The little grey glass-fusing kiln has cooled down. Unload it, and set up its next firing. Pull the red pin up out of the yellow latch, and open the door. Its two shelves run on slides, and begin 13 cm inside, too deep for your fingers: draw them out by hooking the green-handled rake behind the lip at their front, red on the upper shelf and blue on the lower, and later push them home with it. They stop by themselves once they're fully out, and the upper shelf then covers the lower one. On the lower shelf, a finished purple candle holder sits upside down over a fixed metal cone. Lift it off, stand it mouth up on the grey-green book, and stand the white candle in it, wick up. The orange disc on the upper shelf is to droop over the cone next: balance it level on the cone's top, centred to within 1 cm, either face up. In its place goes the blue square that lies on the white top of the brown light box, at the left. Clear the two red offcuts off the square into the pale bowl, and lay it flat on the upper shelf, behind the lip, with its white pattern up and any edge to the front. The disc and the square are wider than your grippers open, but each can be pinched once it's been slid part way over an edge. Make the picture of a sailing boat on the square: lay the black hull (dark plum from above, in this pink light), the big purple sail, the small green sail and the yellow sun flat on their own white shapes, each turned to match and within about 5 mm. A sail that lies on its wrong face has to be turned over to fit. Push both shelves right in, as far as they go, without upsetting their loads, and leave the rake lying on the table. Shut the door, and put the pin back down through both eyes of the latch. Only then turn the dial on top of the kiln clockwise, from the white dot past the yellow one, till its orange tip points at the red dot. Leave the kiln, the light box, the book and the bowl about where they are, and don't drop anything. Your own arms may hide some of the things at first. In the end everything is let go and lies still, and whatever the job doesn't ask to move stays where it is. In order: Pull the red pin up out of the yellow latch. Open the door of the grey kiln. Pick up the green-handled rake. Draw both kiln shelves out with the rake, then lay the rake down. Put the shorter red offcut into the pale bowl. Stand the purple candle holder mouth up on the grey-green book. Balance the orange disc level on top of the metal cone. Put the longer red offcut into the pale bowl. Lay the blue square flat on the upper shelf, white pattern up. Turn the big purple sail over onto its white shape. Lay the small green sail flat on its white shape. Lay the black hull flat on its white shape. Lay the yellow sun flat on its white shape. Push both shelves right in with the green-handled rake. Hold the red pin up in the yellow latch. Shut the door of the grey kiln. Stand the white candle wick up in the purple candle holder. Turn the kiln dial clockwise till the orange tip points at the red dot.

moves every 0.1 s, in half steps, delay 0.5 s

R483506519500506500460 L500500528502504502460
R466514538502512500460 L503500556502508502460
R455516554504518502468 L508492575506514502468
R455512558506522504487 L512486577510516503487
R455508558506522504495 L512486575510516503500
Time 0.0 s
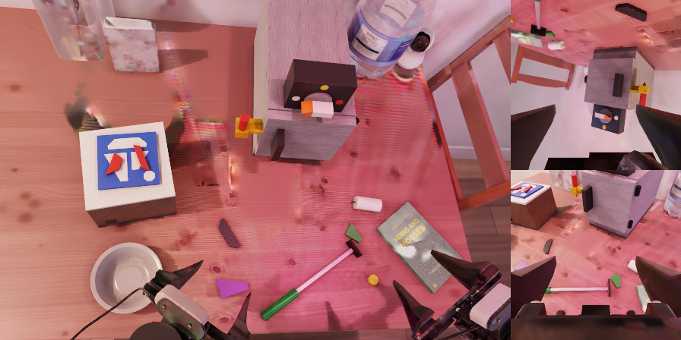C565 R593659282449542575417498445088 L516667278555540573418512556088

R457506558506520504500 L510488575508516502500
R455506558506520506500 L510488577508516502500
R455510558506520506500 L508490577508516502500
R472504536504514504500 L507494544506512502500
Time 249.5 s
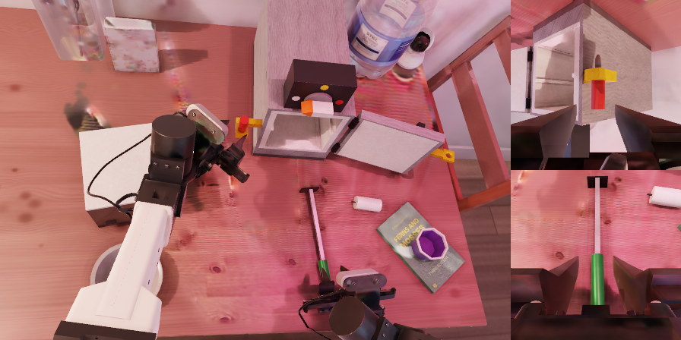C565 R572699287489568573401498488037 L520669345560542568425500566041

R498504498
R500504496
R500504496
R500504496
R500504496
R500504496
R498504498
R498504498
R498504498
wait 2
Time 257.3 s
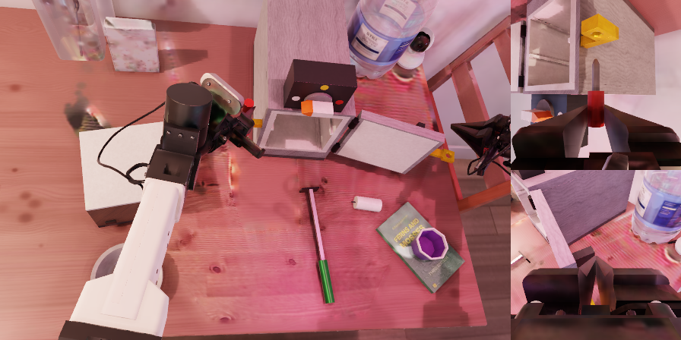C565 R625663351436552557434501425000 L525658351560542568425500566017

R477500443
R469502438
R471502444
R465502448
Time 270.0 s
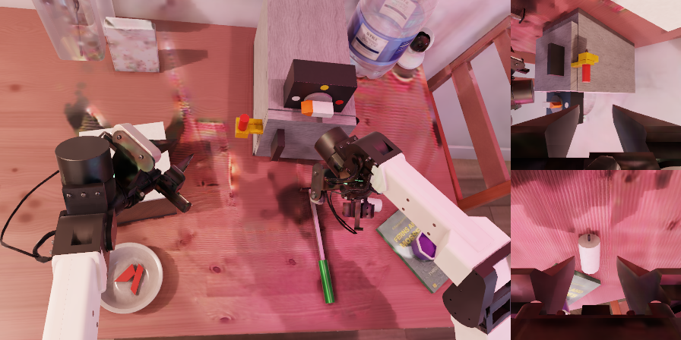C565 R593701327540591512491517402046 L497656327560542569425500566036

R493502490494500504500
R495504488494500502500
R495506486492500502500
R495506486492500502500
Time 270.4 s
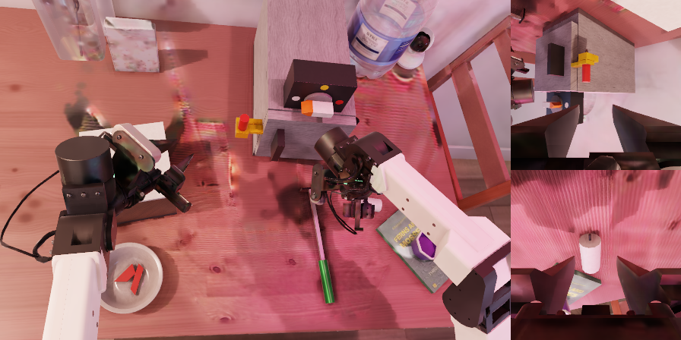C565 R593701327541591512491517402046 L497656327560542569425500566036

R495504486494500502500
R497504486494500502500
R495504486494500502500
R495502488494500504500
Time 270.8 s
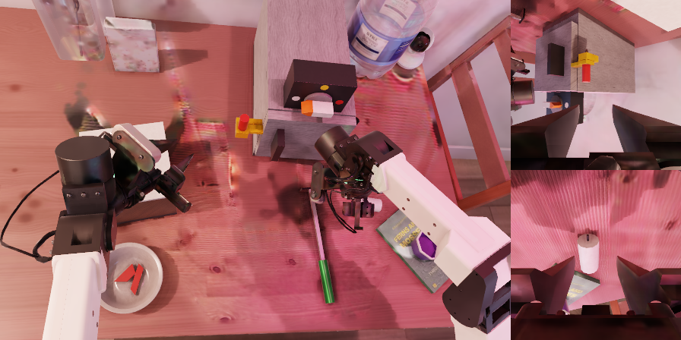C565 R593700328540591512490518402046 L497656327560542569425500566036

R493502488494500504500
R493502488494500504500
R495502488494500504500
R495502488494500504500
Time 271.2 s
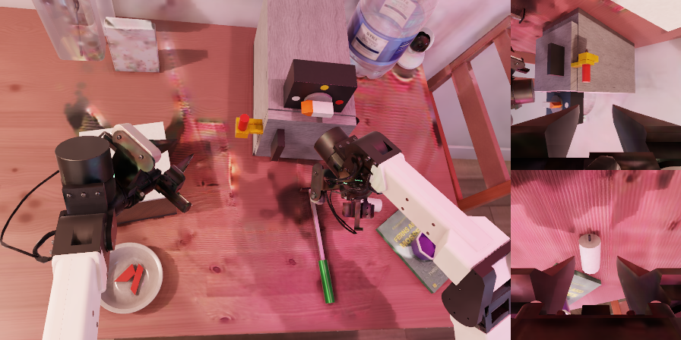C565 R593701327541591512491517402046 L497656327560542569425500566036

R495502488494498502500
R495502488
R501518488494500504500
R507534488
R509538490
R504536492
R498530494
R496528494
R494518492
R495512490494498502500
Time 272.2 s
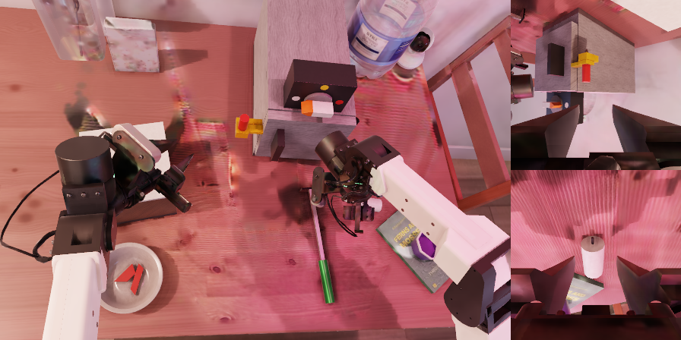C565 R595705327541591511490516402046 L497656327560542569425500566036

R495508488494498502492
R495506488494498502492
R495504490494498502484
R495504490494498502484
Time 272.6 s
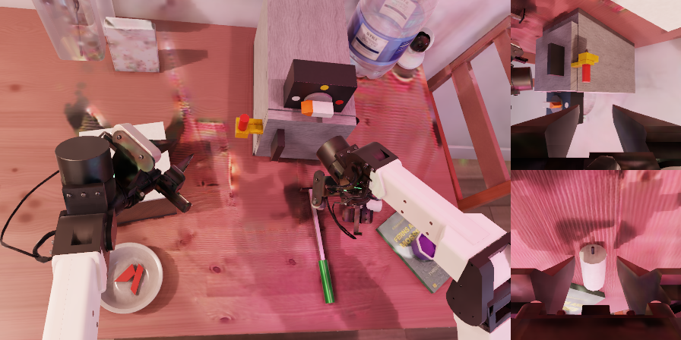C565 R596710327540591511490517402046 L497656327560542569425500566036

R495504490494498502484
R495504488494498502484
R495504488494498502492
R495504488494498502492
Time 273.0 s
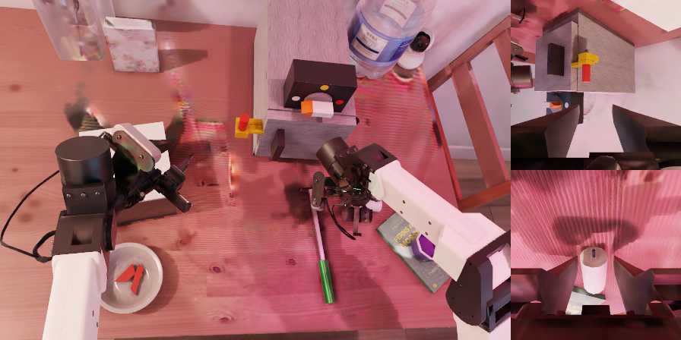C565 R596710327540591511490517402037 L497656327560542569425500566036

R495476488494498502492
R495448488494498502490
R497434488
R497436488
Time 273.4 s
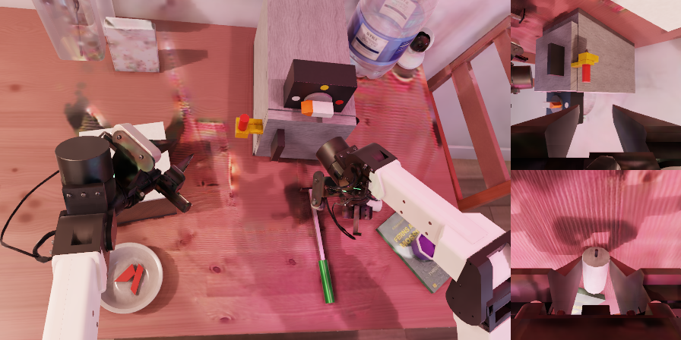C565 R596710327540591512490517402029 L497656327560542569425500566036

R499464486494498502490
R499488486494498502490
R497500490494500502490
R496500492
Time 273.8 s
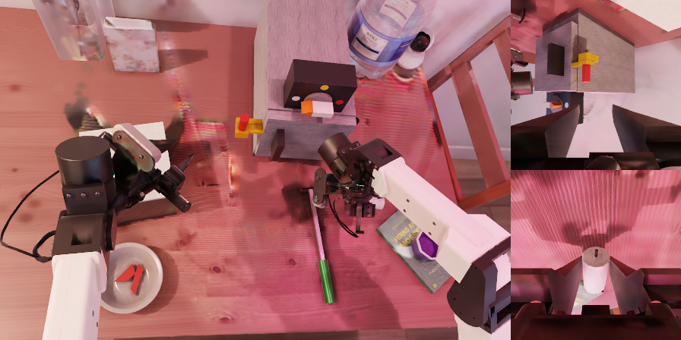C565 R596705327540591512490517402029 L497656327560542569425500566036

R496502492
R497504490
R497502490
R497502490
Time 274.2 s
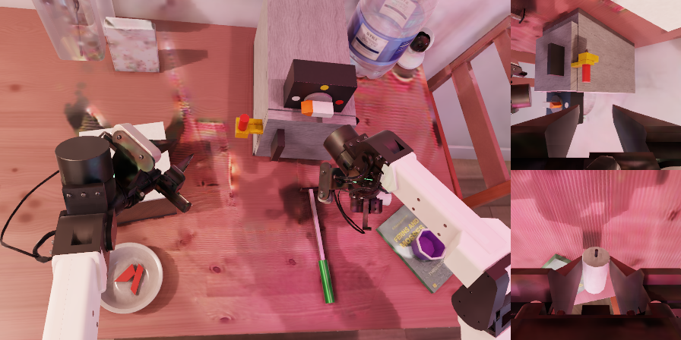C565 R596698327540591511491517402029 L497656327560542569425500566036

R497502490
R496502492
R496502492
R498502494
R498502494
R498502494
R496502494
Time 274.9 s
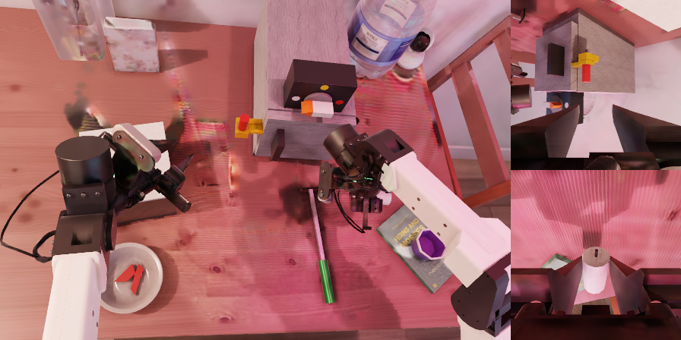C565 R596698327540591511490516402029 L497656327560542569425500566036

R496502494
R496502496
R496502496
R496500496
R496502496
R498502494
R498502494
R496500496
R496500498
R496500496
R496502494
R498502496
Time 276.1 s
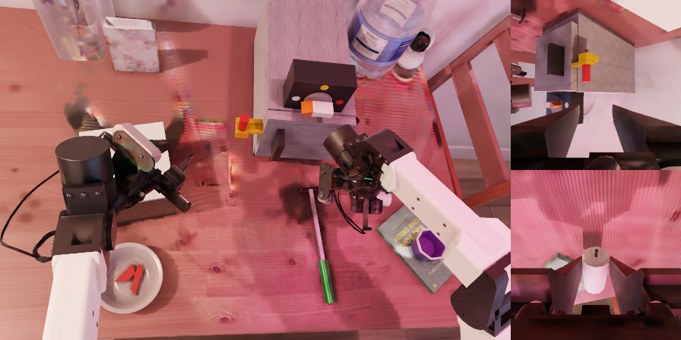C565 R596698326540591510490515402029 L497656327560542569425500566036

R496500496
R496500496
R496502496
R498502494
R496502494
R496502496
R496500496
R496500496
R502498492502502508490
R507494488503504514490
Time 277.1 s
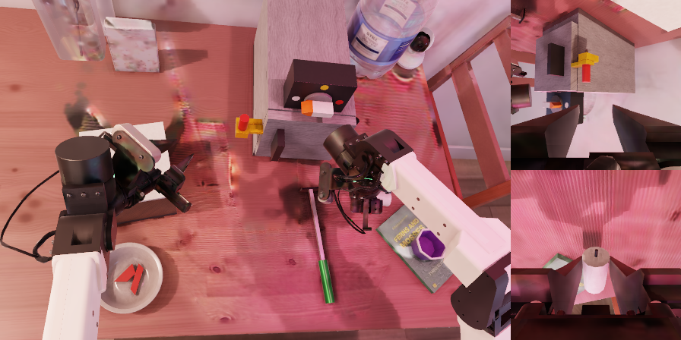C565 R596698326540591510490515402029 L497656327560542569425500566036

R515486487511508525490
R519484485514510533490
R521482485516510539490
R519482487518510541490
R519480487518510541490
R517480487520510541490
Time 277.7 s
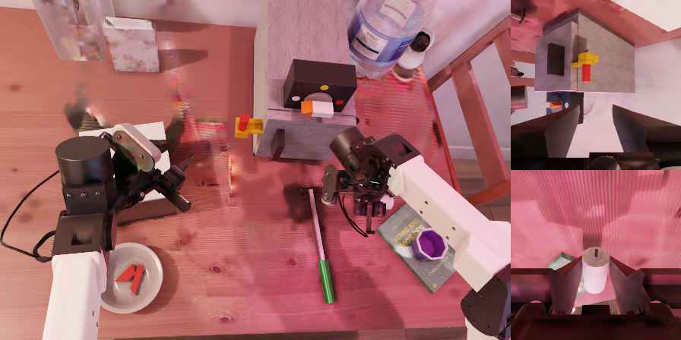C565 R597698325537592510489515402029 L497656327560542569425500566036

R517480489520508541490
R517478489520508541490
R517476489520508541490
R515474487520508541490
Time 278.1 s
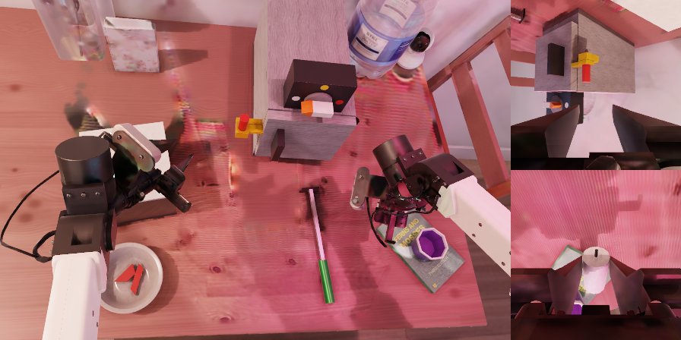C565 R604695320516597517475521405029 L497656327560542569425500566036

R515474487520508541490
R517474487520508541490
R517474489522508543490
R517472489522508543490
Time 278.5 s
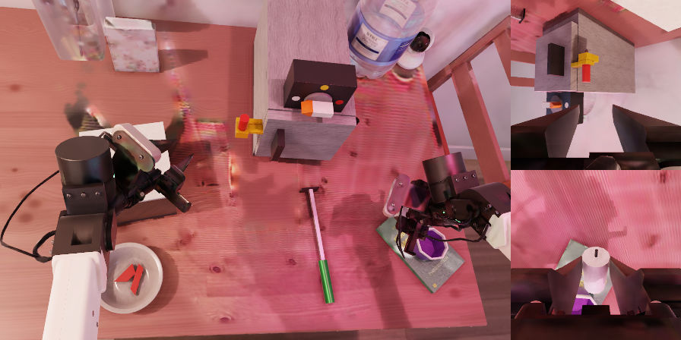C565 R610692316495596528462524411029 L497656327560542569425500566036

R515470489522508543490
R517468487522510541490
R517470485522510541490
R519470487522508541490
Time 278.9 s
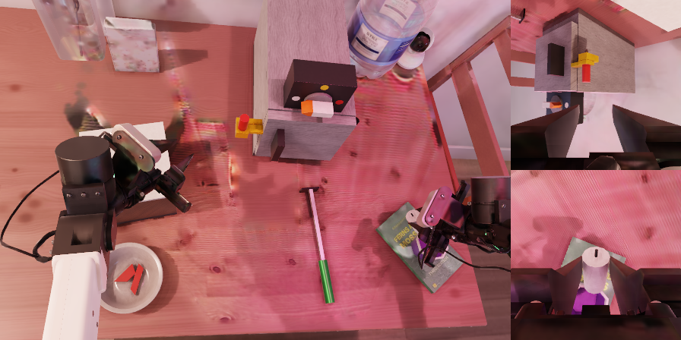C565 R615690312475589539449522417029 L497656327560542569425500566036

R519472487522508541490
R517474487522506541490
R506480492516502529490
R504486494515502523490
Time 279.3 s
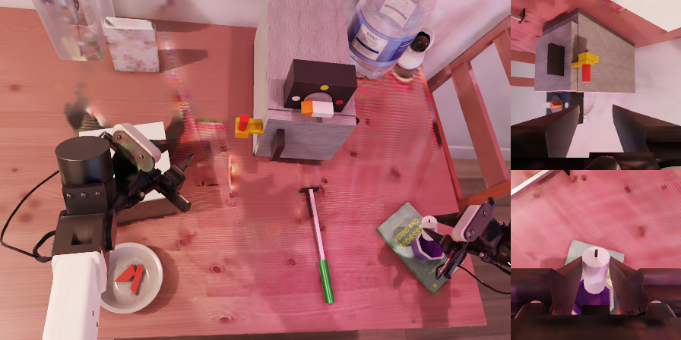C565 R621687308459576551437517424029 L497656327560542569425500566036

R506492494515502521490
R508496494513502521490
R504492496513500517490
R502494496511500513490
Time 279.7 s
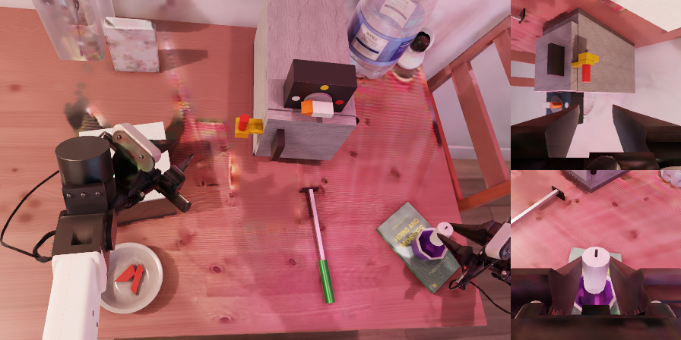C565 R625685305448559562428509431029 L497656327560542569425500566036

R502496498509500511490
R502498498509500511490
R502498498509498511490
R498494500508498508490
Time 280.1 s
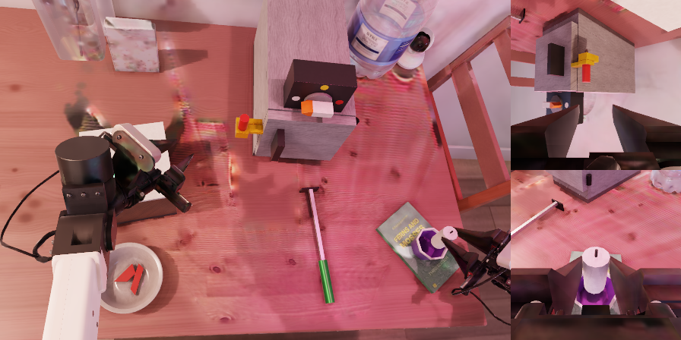C565 R628686303444549567425504434029 L497656327560542569425500566036

R496490500508496504490
R494488500506496502490
R494488500506496502490
R494490500504496502490
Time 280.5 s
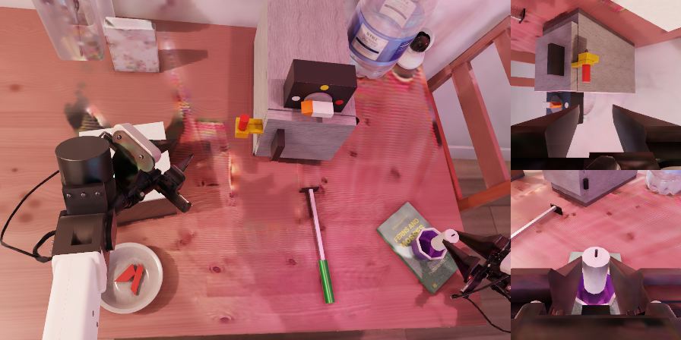C565 R629688302443544570423502436029 L497656327560542569425500566036

R494490500504496502490
R494490500504496502490
R494490502504496502490
R494490502504496502490
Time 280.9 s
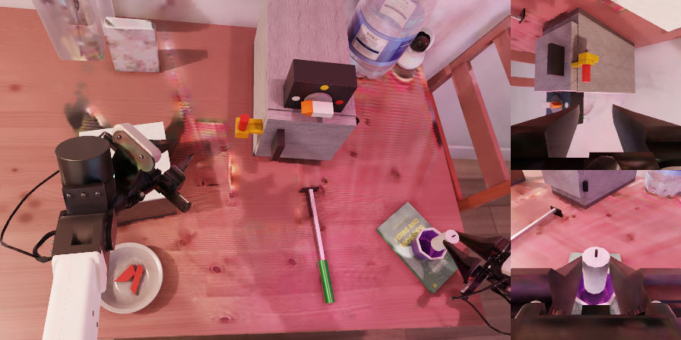C565 R629688302443542570423501436029 L497656327560542569425500566036

R494490500504496502490
R494490500504496502490
R494490500504496502490
R494490500506496502490
R492500500508496502490
R492510502510496501490
R494518504508498500490
R494520504508496500490
R496522504506496500490
R496524504506496500490
R496518504506496500490
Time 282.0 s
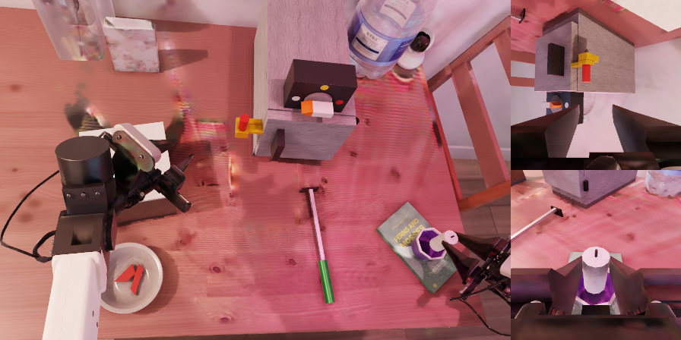C565 R629689302442541571423501436029 L497656327560542569425500566036

R496512502508496500490
R494502502508496500490
R494494502506496500490
R496494502504498500514
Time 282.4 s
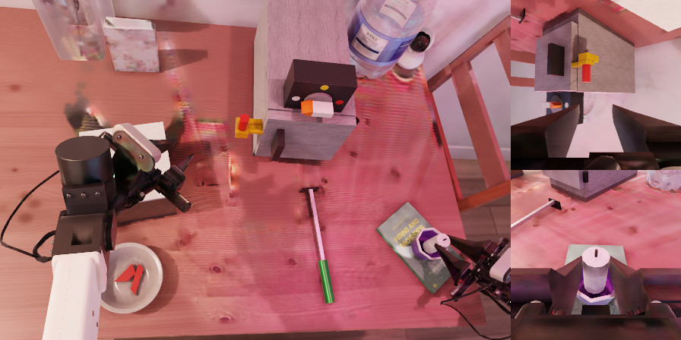C565 R629696302442541571423501436029 L497656327560542569425500566036

R496494500502498502511
R496494500502498500507
R496494500
R496494500
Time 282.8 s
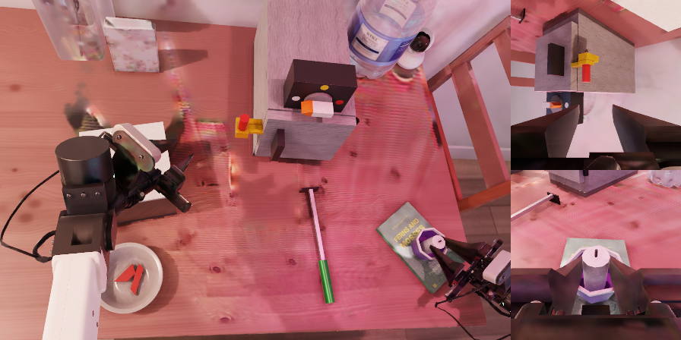C565 R629699302442540571423502436029 L497656327560542569425500566036

R496496500
R498472498
R500448494
R503436490
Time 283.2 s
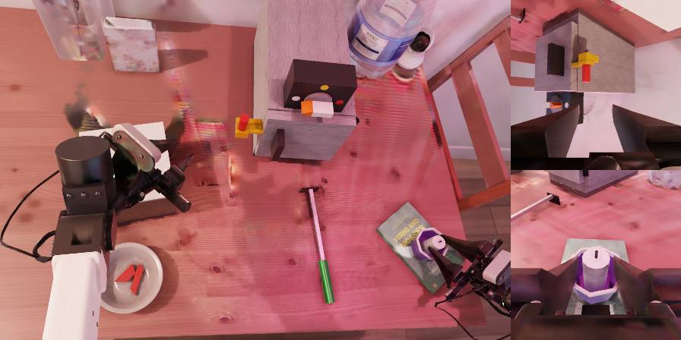C565 R629699302442540571423502436039 L497656327560542569425500566036

R503438484
R499462486
R495486490
R494498494
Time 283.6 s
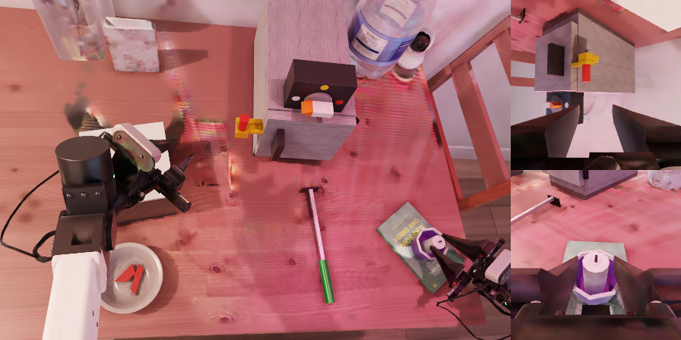C565 R629696303442540572423503436039 L497656327560542569425500566036

R494494498
R494492498
R494492500
R494494500
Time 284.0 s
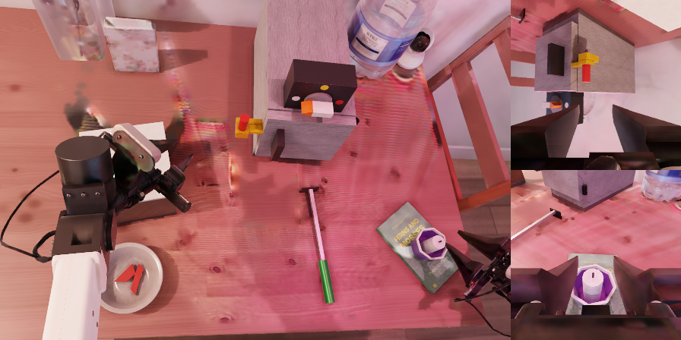C565 R631687301443540572423503437039 L497656327560542569425500566036

R494494500
R494492500504496502500
R494492500504496502500
R494492500504496502500
R496492500
R496492500
R496492500
R496492500
R479484509510498493506
R463476518515500483506
R448470529519504475500
R444468535522508471500
R462474528517508479500
R464474530517508479500
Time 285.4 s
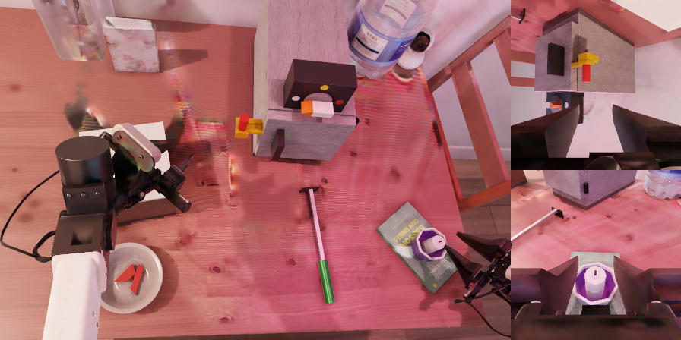C565 R630687301443540571423502436040 L497656327560542569425500566036

R452472533519508475500
R460470528517506479500
R462466530519508479500
R450466533520508473500
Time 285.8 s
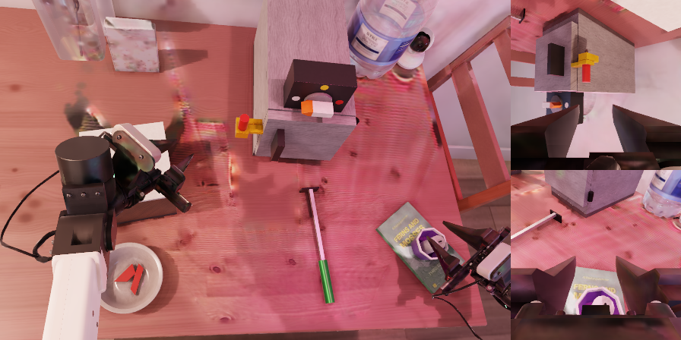C565 R620683305449541576425522438044 L497656327560542569425500566036

R460470528517506479500
R462468528519506477500
R452466531522506473500
R458468526519504479500
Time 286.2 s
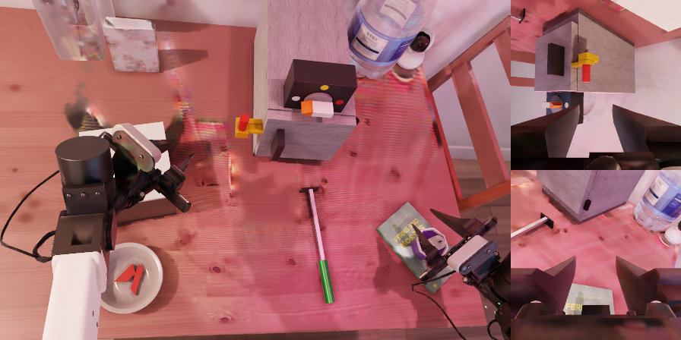C565 R612680310458541581427538443044 L497656327560542569425500566036

R460468528519506477500
R450464533522506471500
R458466528519504479500
R458466526521506479500
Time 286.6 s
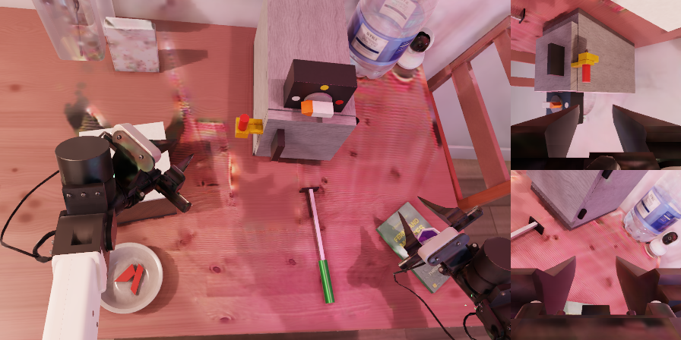C565 R603676315467540586433554449044 L497656327560542569425500566036

R450462531522508473500
R456466526519504479500
R458466526519504477500
R450464531522506473500
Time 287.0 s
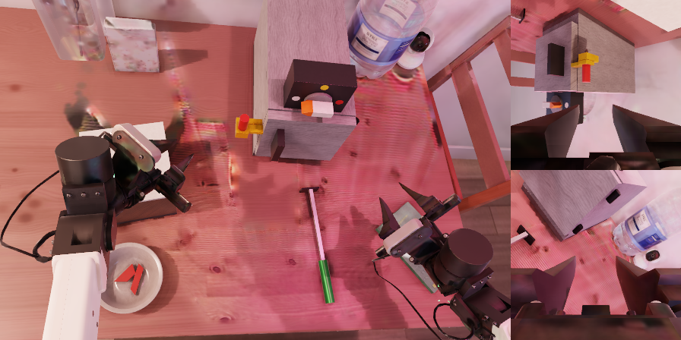C565 R594672320475536590442569457044 L497656327560542569425500566036

R457466524517504479500
R457466524519506479500
R450464529522508473500
R457470522517504479500
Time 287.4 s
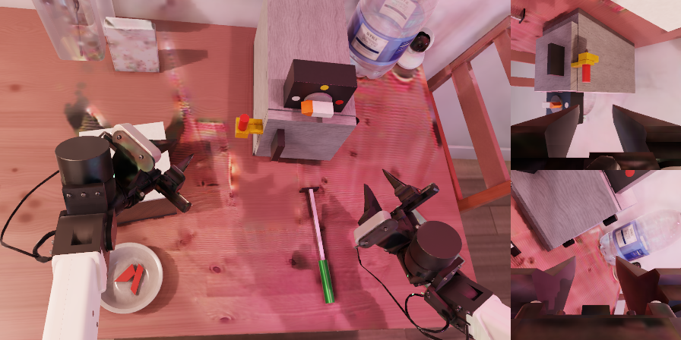C565 R586668325484530594453581466044 L497656327560542569425500566036

R457466524517504477500
R454464529519506475500
R459470522517504479500
R463474518515504483500
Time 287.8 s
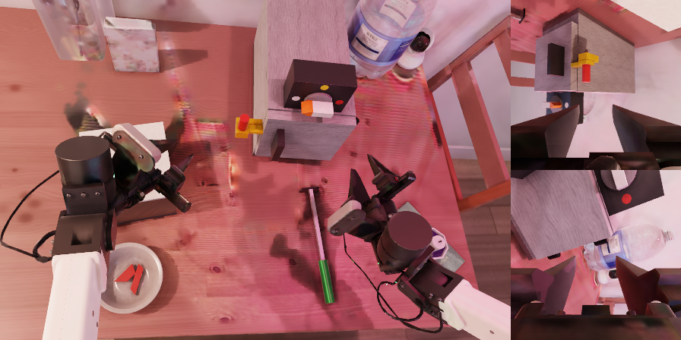C565 R577664330491522597466591476044 L497656327560542569425500566036

R467472518515504485500
R469476516513504485500
R473478513511502487500
R479482509509502490500
